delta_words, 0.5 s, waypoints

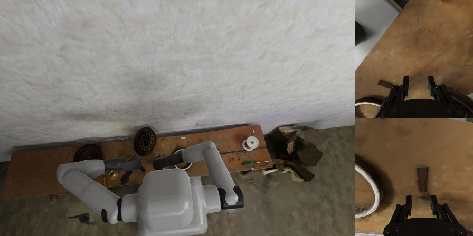R -130 1353 197, -5 99 15, -95 0 -30, 33. L -275 1271 153, 0 100 0, -75 0 66, 33. Camera 1393, -1 92 39, 100 1 0

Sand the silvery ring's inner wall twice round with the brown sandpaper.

R left 5 down 10 near 1 tipaway 0 open 1 L right 0 tipaway 0 open 1
